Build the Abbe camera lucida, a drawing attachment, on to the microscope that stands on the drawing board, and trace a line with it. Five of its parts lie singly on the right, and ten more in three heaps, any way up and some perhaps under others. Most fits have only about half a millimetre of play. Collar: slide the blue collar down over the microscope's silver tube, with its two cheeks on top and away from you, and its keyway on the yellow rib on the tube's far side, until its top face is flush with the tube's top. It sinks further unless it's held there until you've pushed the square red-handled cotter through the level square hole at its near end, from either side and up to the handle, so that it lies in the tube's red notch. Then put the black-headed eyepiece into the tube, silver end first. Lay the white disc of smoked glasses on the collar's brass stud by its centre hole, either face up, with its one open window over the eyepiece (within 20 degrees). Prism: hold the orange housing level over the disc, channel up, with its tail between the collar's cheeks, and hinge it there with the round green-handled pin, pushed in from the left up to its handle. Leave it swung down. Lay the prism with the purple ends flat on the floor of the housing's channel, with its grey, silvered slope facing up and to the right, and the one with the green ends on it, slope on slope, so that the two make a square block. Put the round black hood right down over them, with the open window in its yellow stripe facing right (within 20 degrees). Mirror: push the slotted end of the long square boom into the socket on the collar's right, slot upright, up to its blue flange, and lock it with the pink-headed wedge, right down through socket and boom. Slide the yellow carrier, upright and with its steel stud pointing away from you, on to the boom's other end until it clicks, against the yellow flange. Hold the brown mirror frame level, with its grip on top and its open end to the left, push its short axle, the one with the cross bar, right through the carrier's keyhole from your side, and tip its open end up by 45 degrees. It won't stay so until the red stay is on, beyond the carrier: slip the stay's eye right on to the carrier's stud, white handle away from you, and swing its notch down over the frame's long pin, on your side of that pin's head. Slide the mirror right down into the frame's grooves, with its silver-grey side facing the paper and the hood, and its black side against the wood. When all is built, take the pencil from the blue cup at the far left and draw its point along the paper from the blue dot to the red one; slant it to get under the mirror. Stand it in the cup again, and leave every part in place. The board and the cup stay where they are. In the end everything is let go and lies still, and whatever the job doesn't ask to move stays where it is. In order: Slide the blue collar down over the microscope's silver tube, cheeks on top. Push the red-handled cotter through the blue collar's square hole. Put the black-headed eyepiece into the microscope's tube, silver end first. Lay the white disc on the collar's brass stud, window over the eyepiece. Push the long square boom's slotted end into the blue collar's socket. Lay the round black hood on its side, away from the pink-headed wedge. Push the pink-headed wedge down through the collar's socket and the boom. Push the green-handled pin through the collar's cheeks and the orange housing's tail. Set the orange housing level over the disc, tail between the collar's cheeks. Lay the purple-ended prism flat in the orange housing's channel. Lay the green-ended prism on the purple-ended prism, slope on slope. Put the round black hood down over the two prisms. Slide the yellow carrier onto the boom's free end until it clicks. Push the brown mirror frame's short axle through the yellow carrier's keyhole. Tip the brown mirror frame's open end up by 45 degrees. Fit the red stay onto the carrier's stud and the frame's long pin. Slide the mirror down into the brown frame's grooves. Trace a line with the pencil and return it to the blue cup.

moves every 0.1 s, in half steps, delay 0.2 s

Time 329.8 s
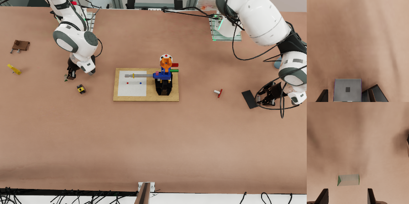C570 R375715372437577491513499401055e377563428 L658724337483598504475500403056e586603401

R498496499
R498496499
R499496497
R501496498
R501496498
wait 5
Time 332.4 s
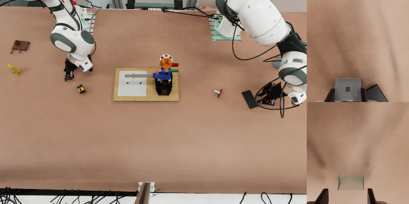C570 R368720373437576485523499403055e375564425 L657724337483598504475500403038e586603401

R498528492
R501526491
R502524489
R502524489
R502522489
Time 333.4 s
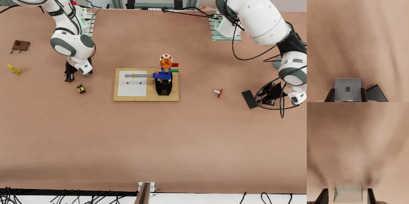C570 R367725372438577486521500402055e375567420 L658724337483599504475500403038e586603401

R499494502
R499494502
R499494502
R499494502
R499494502
R499494502
R499494502
R499494502 L499494502
R499494502 L499486502
R499494504 L497468501
R499496504 L494454501
R498498506 L485438505500506500490
R499498504 L474428507500512500490
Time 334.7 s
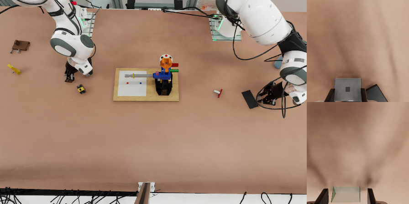C570 R367725371438577486521499402055e375567420 L658722337483598504476500403038e586602401

L452426511500522500490
L434428514499530502490
L416436519499540504490
L408442523498548506490
L406446527498552506490
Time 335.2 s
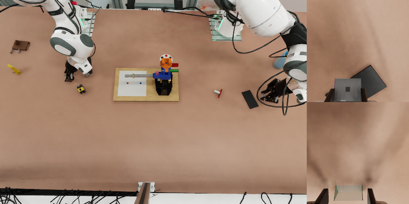C570 R367724372438577486521499402055e375567421 L654711337486599506465501406038e582598407

L409446526498554506490
L409446526499554504490
L411446525499554504490
L411446525498556506490
L411448525498556506490
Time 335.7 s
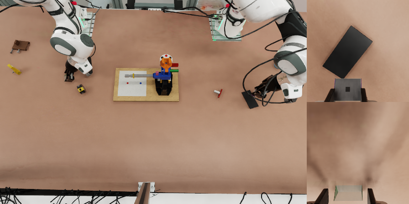C570 R367724372438577486522499402055e375567421 L638701340489599511437501422038e575592419

L414448525500556507490
L414448525501556506490
L415448523501556506490
L416448522501556506490
L416448519501556506490
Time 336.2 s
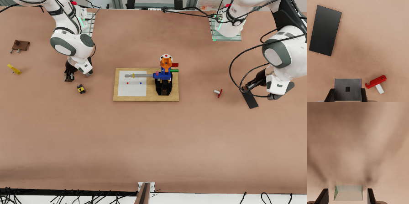C570 R367724372438577486522499402055e375567421 L621691343493599515415502448038e571587432

L415448516501556506490
L415446513501556506490
L414444511499556504490
L439458505499542504490
L445460504499538504490e529462529
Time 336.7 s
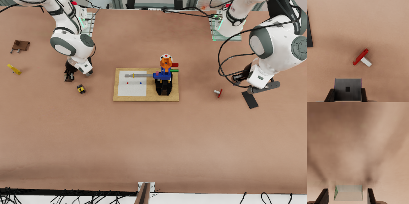C570 R367724372438577486522499402055e375567421 L606683347498599517402502479038e569583444

L450464503501536506490e530464520
L450464503501536506490
L460470500501528506490
L465472499501524506490
L469476499501522506490
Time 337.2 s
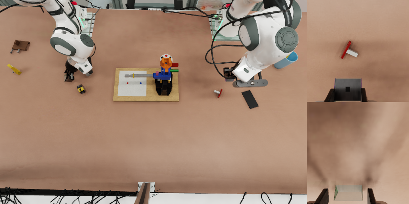C570 R367724372438577486522499402055e375567421 L596677349502599517400502501038e570580451

L471476497502522504490
L472476499502520504490
L473478497502520504490
L476478496501518506490
L476478496501518506490
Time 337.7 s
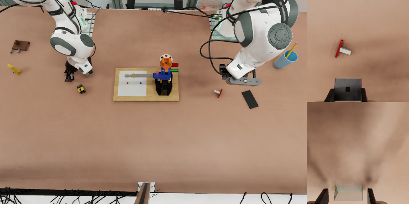C570 R367724372438577486521499402055e375567421 L591674350503598517401501511038e571579453

L476478496501516506490
L481482497501514503490
L486484496501510503490
L491488496501508503490
L492488495501508506490
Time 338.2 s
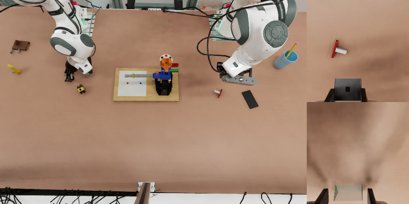C570 R367724372438577486521499402055e375567421 L588673351504598517402501518038e571579454

L494488494501508506490
L494488494501506506490
L494490494501504503490
L494492494
L496496495
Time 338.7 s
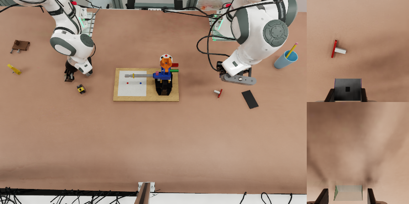C570 R367724372438577486521499402055e375567421 L588672351504598517402501520038e572578454

L498502496
L501504496
L501506496
L502506497
L502506497
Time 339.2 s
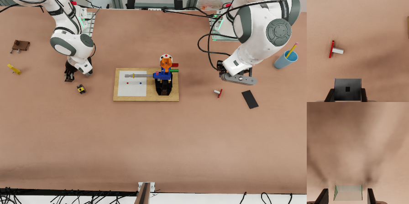C570 R367724372438577486521499402055e375567421 L587670350502598518402498521038e574576454

L502504497
L504504498
L504502498
L504502498
L504502498
L504502498
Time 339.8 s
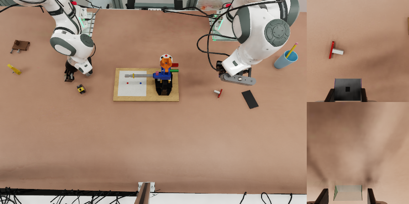C570 R367724372438577486521499402055e375567421 L586671350503598517402499521038e574576454

L479488503500516500490
L452474507500532500490
L427460512500548500490
L410450520502554501490
L406448527503558502490
L408448528503558502490
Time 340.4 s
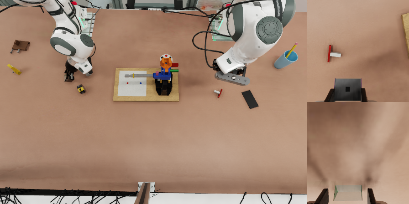C570 R367724372438577486521499402055e375567421 L581668350507599516406501533038e574576455

L409448529504558505490
L409450529506558506490
L409450529507558507490
L406450529507558507490
L406450529509558508490
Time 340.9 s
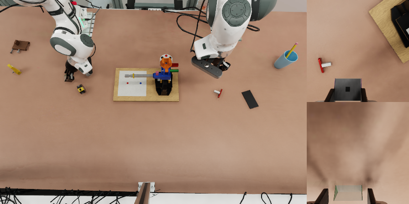C570 R367724372438577486521499402055e375567421 L564660352514598511423504563038e573576461

L405452531510558507490e535470494
L405454531510558507490
L404454533510558507490
L404456533509558508490
L405458531510558507490
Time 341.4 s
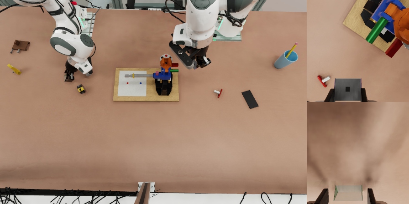C570 R367724372438577486521499402055e375567421 L547654355518598506449504586038e575575462

L406464529508556505490
L410470527508554505490
L437474519508540505490
L447480515508536503490
L456484512508534503490
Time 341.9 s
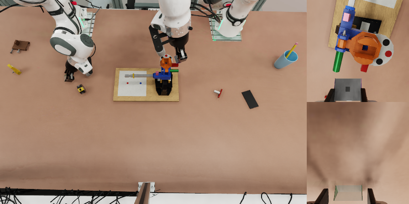C570 R367724372438577486521499402055e375567421 L529650359519598501479503598038e575575462

L462486511508530503490
L469494511506524502490
L475500510505520503490
L484500506505516503490
L489502502503512502490
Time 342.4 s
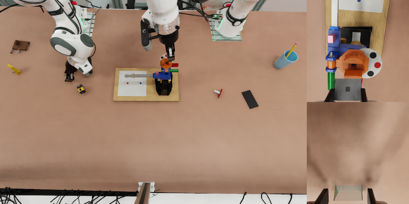C570 R367724372438577486521499402055e375567421 L521650361519598500495501600038e574576460

L492504497502510504490
L493506496501508503490
L495508497501508503490
L495512497501508503490
L498512496501506503490
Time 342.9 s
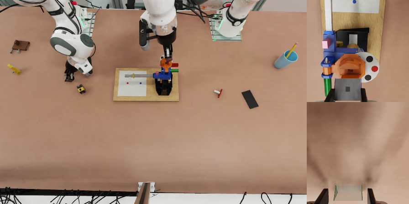C570 R367724372438577486521499402055e375567421 L520652362519598501499500600038e573576460

L499512497501506503490
L499512497501506503490
L499510497502506504490
L498506499502506504490
L498504499502506504490
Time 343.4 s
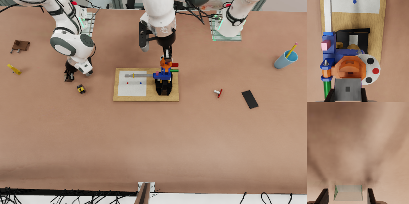C570 R367724372438577486521500402055e375567421 L520654362519598500499500600038e573576460

L497502498502506504490
L497502498502506504490
L497502498502506504490
L496502499
L494502501
L495502504
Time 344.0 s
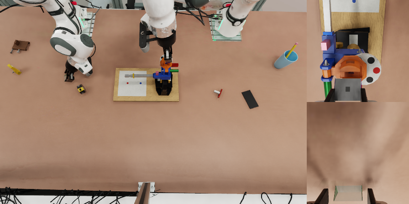C570 R367725372438577486521500402055e375567421 L520655361519598500501499600038e573576460

L496500502
hold
hold
hold
hold
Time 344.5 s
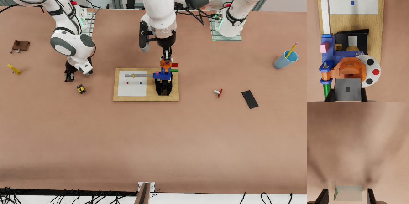C570 R367725372438577486521500402055e375567421 L520655362518598501502499600038e573576460

hold
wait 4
R500500500500500500460 L501502503
R500500500500500500460 L501504503
R500500500500500500460 L499506504502498501490
R500500500500500500460 L499508504
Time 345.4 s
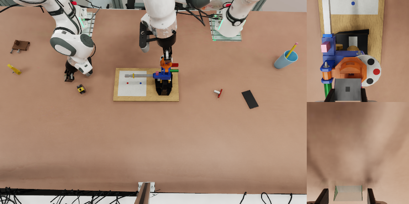C570 R367725372438577486521500402048e375567421 L520655361517598501502499600038e573576460

R500500500500500500462 L498508503501498503490
R500500500500500500462 L499508502
R500500500500500500462 L499508502
L499508502501498503490
L498508503
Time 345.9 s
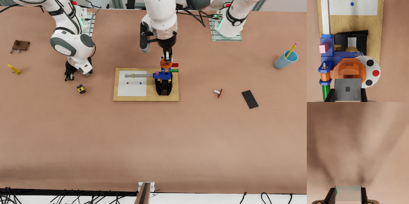C570 R367724372438577486521500402038e375567421 L520656362516599502501498600038e573576460

L498510503
L498510503
L498510503
L496512502
L496514502
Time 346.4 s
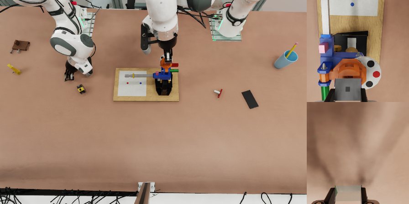C570 R367724372438577486521500402038e375567421 L520657362515599503500497600038e573576460

L496514502
L496514502
L496514502
L496514502
L496514502
L498514503
L497514505
L497514505
L497514505
L497514505
L497514505
L497514505
L497514505
R500494500 L498508503
R500486500 L499502502
R500468500 L499494502
R500452500 L499484502
R498432499494504501490 L498476503
R498418499490508501490 L495468504
R496416502486516500490 L495472504
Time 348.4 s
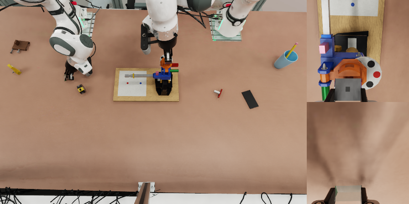C570 R367723372438577488520501402038e375566423 L520657362515599503500497600038e573576460

R493420507482522502490 L495476504
R489432509477530502490 L497482505
R488442511473536501490 L497488505
R488452511470540502490 L497488505
R489456509467542502490 L497488505
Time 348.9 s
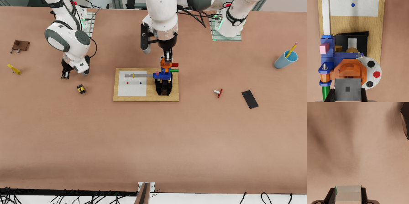C570 R368713369438578490507493400038e375561431 L520657362515599502500498600038e573576460

R490458508466544504490 L497488505
R492456504466544504490 L497488505
R494454501466544504490 L498488503
R495454497466544504490 L498488503
R496454495465544506490 L499488502
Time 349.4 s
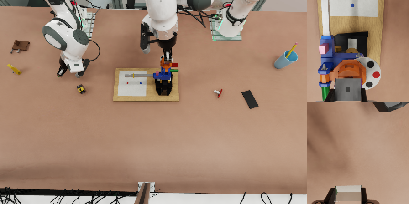C570 R367708370437577494480476405038e375560434 L519657362515599502500498600038e573576460

R494454494465546506490 L501488503
R497456493465544506490 L502490504
R496456492464544507490 L503494502
R496458492464544507490 L503496502
R496458492464544507490
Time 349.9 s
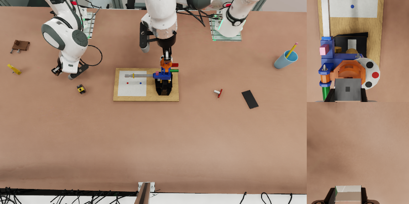C570 R367704369435576497455459420038e375559436 L519655362515599502501498600038e573576460

R497458491464544507490
R497460491464542507490
R496464492473532508490
R496468492474530507490
R497470491471534507490
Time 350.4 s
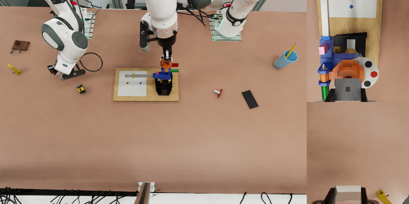C570 R367700367434575500438445444038e375559436 L519655362515599503500497600038e573576460

R496474492476528508490
R497476491473530508490
R496480488470534509490
R497484491477528506490
R497488493484518506490
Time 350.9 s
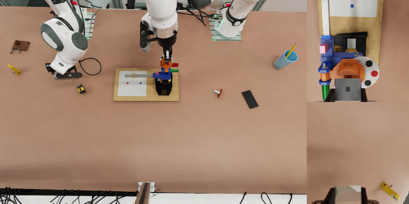C570 R367697365432573500431437465038e375559436 L519655362515599502500498600038e573576460

R496492495492510504490
R496494499494508506490
R496494499497506505490
R496494499497506505490
R497494498497504505490
